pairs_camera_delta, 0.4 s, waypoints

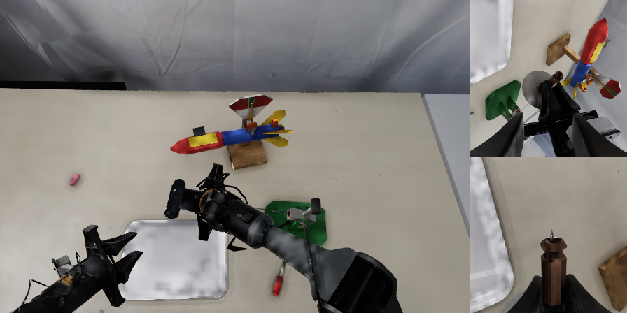R -67 101 843, -19 5 98, 20 -98 9, 17. L -206 178 716, 50 -36 79, -21 -93 -29, 34. Camera 926, 4 -48 -88

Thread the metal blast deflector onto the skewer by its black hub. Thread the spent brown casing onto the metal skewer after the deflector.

R: position x=+15 y=+1 z=+3 rotation rx=+0.5 ry=+0.4 rz=-0.8 grip=-17 | L: position x=+0 y=+0 z=+0 grip=-1
